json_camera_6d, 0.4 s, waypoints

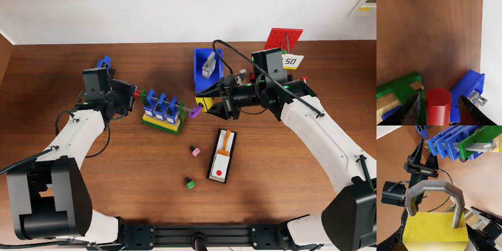R 44 -66 622, -89 8 45, 33 78 53, 44. L -188 -113 770, 26 -35 90, 23 -88 -41, 38. Camera 790, -1 -37 -93
{"right": {"position": [0.044, -0.066, 0.622], "rotation": [0.308, -0.616, 0.725, 0.332, 0.783, 0.525], "gripper": 0.044}, "left": {"position": [-0.188, -0.113, 0.770], "rotation": [-0.936, -0.318, 0.150, 0.234, -0.881, -0.411], "gripper": 0.038}}

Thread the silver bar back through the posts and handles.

{"right": {"position": [0.044, -0.034, 0.674], "rotation": [0.254, -0.688, 0.680, 0.500, 0.695, 0.517], "gripper": 0.030}, "left": {"position": [-0.198, -0.095, 0.747], "rotation": [-0.936, -0.318, 0.151, 0.233, -0.882, -0.410], "gripper": 0.039}}
